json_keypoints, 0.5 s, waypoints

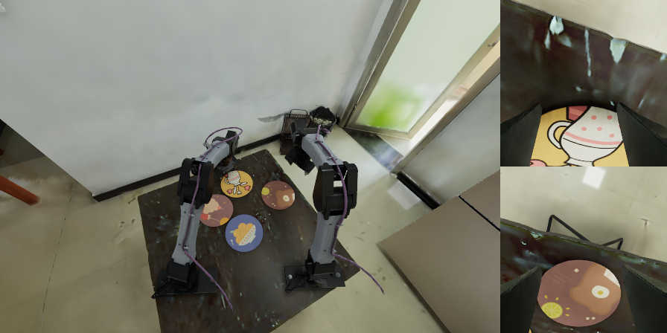R 428 -238 112, 28 -32 -90, -74 -67 1, 81. L 480 112 17, 28 27 -92, 68 -73 0, 76. Camera -117 13 827, 62 -3 -79, -4 -100 1
{"right": {"points": [394.5, -199.6, 220.6, 465.6, -204.2, 111.6, 390.5, -272.1, 112.5]}, "left": {"points": [446.0, 80.5, 127.4, 512.7, 77.2, 16.7, 447.2, 147.5, 16.9]}}

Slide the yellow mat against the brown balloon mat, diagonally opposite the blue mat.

{"right": {"points": [394.4, -199.6, 220.7, 466.1, -203.8, 111.7, 390.0, -272.5, 112.6]}, "left": {"points": [441.3, 74.3, 127.7, 504.1, 66.5, 15.0, 443.3, 140.7, 16.9]}}
